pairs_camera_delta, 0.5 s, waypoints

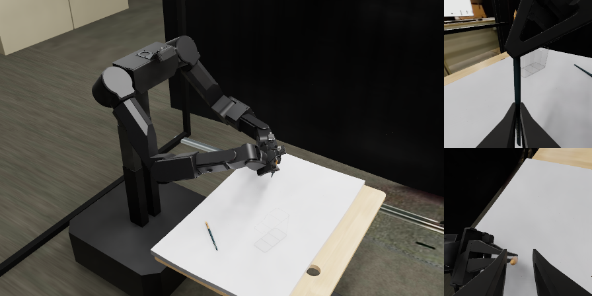R 205 68 1806, 66 25 71, 16 88 -45, 30. L 201 87 1877, 10 69 -71, -99 6 -9, 5. Base. Camera 1243, 0 -83 -56

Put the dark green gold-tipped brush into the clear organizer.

R: position x=+1 y=-4 z=+3 rotation rx=+0.0 ry=-0.2 rz=-0.2 grip=-30 | L: position x=+1 y=+1 z=+1 rotation rx=+0.1 ry=-0.1 rz=+0.0 grip=-5 | base forward=+0 left=+0 turn_left=+0.0
